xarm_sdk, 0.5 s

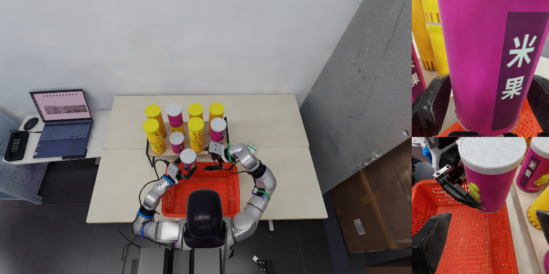R 289 -5 267, 6 82 -57, 100 -8 -1, 82. L 299 66 216, 70 -72 -1, -72 -70 -1, 67. Camera -129 11 1174, 50 -2 -86, -3 -100 1
right.set_servo_cartesian([288.8, -4.5, 266.7, -179.5, -55.2, 85.0])
right.set_gripper_position(850)
left.set_servo_cartesian([298.9, 65.7, 216.4, -155.5, -89.2, -70.2])
left.set_gripper_position(696)

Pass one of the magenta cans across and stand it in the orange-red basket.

right.set_servo_cartesian([288.7, 1.4, 267.7, -179.5, -54.9, 85.6])
left.set_servo_cartesian([296.4, 61.2, 209.9, -154.0, -89.2, -73.3])
left.set_gripper_position(556)
